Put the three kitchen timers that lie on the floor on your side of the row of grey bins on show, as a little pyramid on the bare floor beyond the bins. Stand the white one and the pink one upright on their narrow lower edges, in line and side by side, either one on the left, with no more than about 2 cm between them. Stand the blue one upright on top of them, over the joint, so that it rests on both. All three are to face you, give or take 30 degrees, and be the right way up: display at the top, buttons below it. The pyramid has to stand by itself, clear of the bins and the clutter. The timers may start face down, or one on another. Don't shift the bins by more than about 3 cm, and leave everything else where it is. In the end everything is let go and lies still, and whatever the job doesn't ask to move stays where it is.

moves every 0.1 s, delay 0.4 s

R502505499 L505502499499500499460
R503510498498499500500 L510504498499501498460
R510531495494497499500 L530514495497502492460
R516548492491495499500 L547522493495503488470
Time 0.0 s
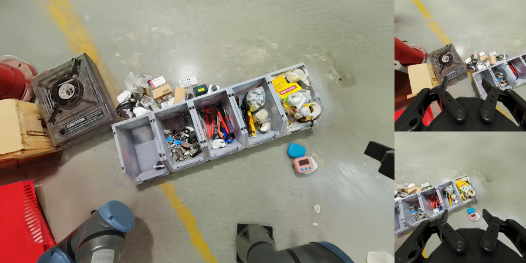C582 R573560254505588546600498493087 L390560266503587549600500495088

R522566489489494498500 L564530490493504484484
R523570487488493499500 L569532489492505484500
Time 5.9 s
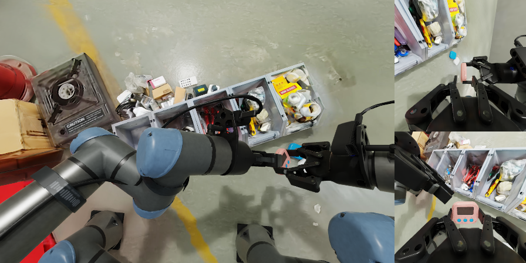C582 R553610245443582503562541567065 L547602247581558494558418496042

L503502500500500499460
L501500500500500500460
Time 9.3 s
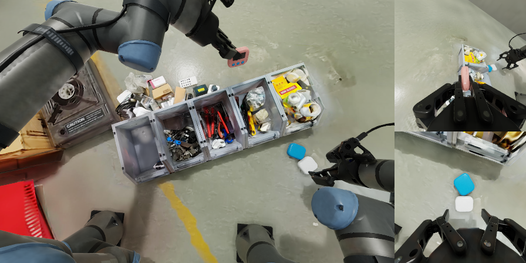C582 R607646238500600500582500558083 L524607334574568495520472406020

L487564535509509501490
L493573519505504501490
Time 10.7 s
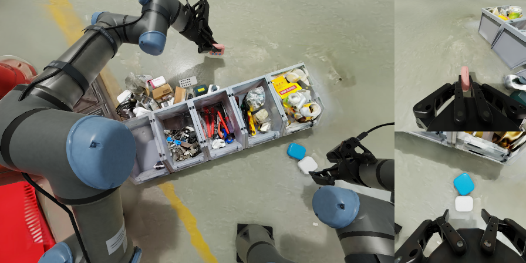C582 R608646238500600500582500558083 L514648363571571496494500400020

L499502500
hold
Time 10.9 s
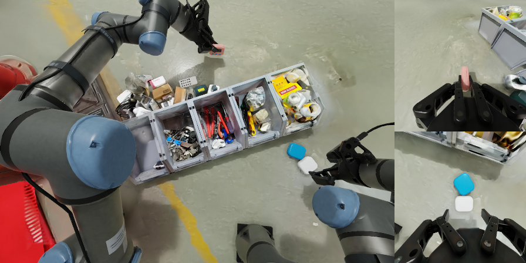C582 R608646238500600500582500558083 L513648363571571496494500400020

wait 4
R500505500 L499503500
R500511500 L499505500
R501523500500501500500 L498508501500499500490
R501530499 L498509501
R500533499 L499509500
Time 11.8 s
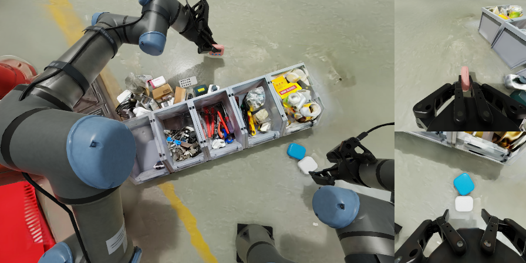C582 R608646238500600500582500558083 L513648363571571496494500400020

R500531499 L500507500
R500524499 L500504500
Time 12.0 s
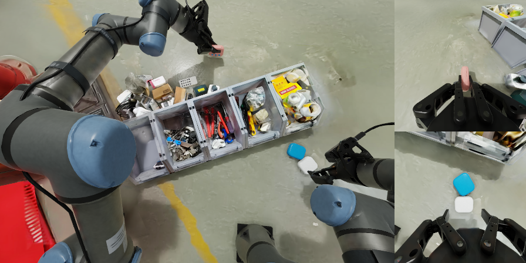C582 R608650238500600500582500558083 L513650364571571496494500400020

R500517499
R499507499500501500460 L500500500500499500523
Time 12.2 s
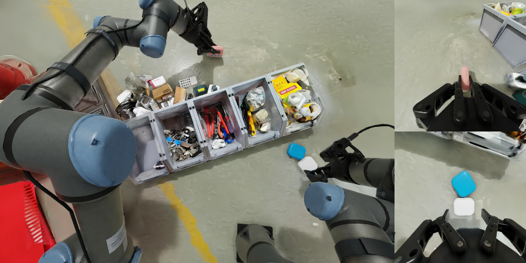C582 R608656238500600500582500557083 L513652364571571496495500400020

R499502499500501500460 L500500500500499500523
R499500500500500500460 L500500500500500500523
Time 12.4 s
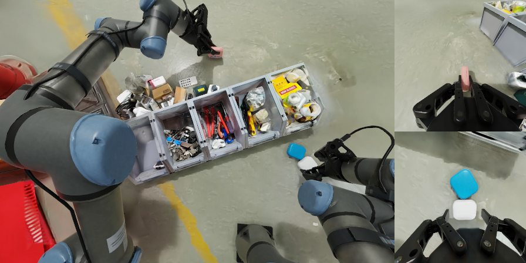C582 R608661238500600500582500557083 L513653364571571496495500400020

R499500500500500500460 L501498500500500500515
R500500500500500500460 L501498500
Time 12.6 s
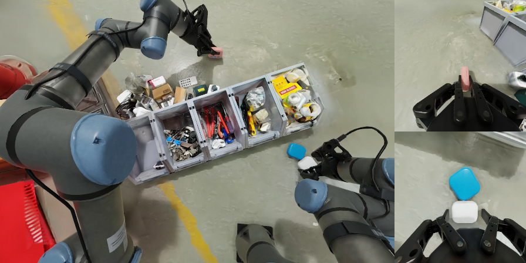C582 R608663238500600500582500557083 L513653364571571496495500400020

R500500500500500500460
R500500500500500500460
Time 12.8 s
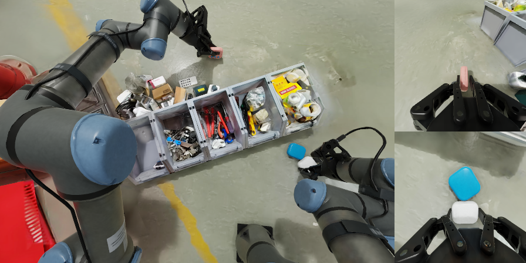C582 R608662238500600500583500556065 L512653363571571496495500400039

hold
hold
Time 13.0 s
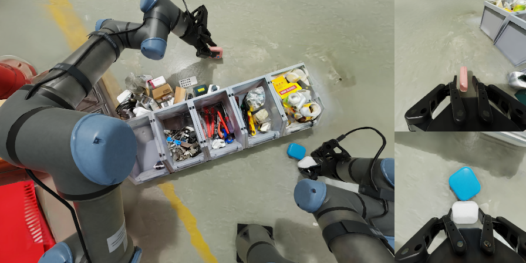C582 R608663238500600500583500556065 L512653364571571496496499400043

hold
hold
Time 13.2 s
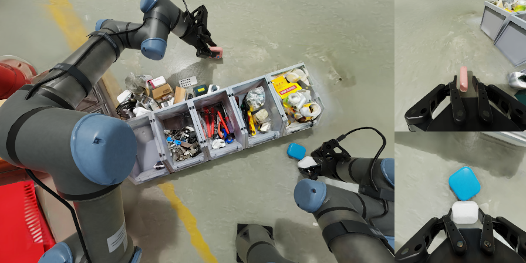C582 R608663238500600500582500557065 L512653364571571496496499400043

hold
R500497500 L500494501
R500493500 L500489500
R500475500 L500466500
R500459500 L500447500
R494438501501500501490 L501430491503503499500
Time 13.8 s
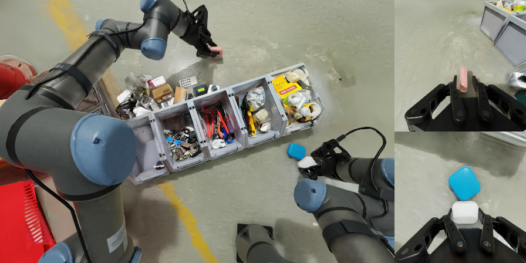C582 R608662238500600499583501556065 L513653363571571497496499400043

R489429502501500503490 L501427482506506499500
R466422505502499510490 L504440457512512497500
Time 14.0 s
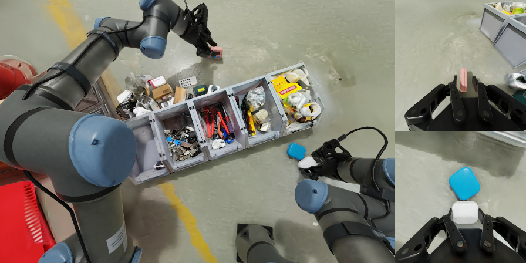C582 R608660238500600499583501556065 L513649363571571496496499400043

R448422508502499517490 L505456440516516497500
R428431510502500523490 L507478425520520495500
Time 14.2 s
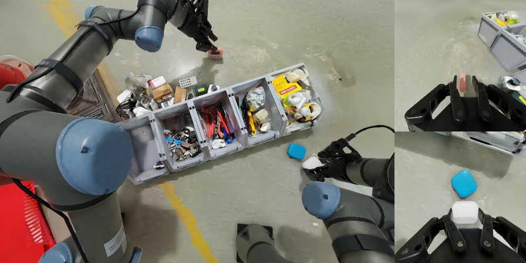C582 R608650238499600499583501556065 L513636363571571497495500400043

R424440511502500524490 L507488425521521495500
R420463510502500525490 L507498423522521495500
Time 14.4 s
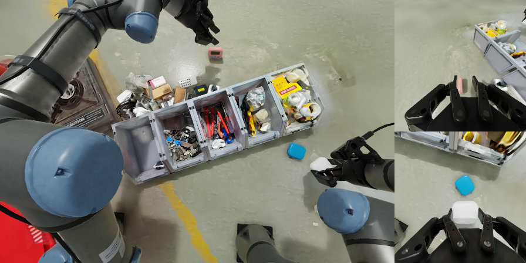C582 R605639238497600500583503556065 L513626359571570497491505401043

R421477510502500525490 L507498423522520495500
R431493508501500522490 L507499422523520495500
